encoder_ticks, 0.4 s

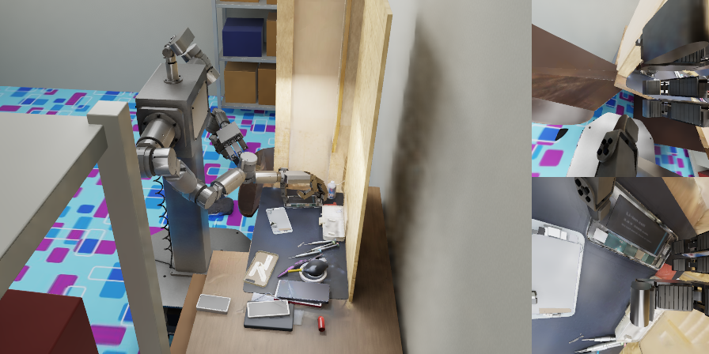R joints -84 128 -148 48 87 42 65, 468 68 31, 6 -10 -99, -99 8 -7, 119, tips -60 -31 151, -101 -166 146, -77 -188 143, -6 -90 64. L joints -35 -51 -94 130 -133 -47 -40, 181 204 111, 22 -2 -98, 71 -68 17, 21, tips -57 92 118, -57 116 114, -34 141 123, -11 105 31. Camera 494 -1623 1291, -8 82 -56, 99 10 0
1097,3506,370,2595,3037,2527,2792,119,-60,-31,151,-101,-166,146,-77,-188,143,-6,-90,64,1646,1469,976,3531,533,1514,1598,21,-57,92,118,-57,116,114,-34,141,123,-11,105,31

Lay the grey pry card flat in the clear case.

1078,3478,355,2710,3132,2529,2669,123,-60,-29,152,-101,-166,146,-77,-188,143,-6,-90,64,1646,1469,976,3531,533,1514,1598,22,-57,93,118,-57,115,114,-34,141,123,-11,105,31
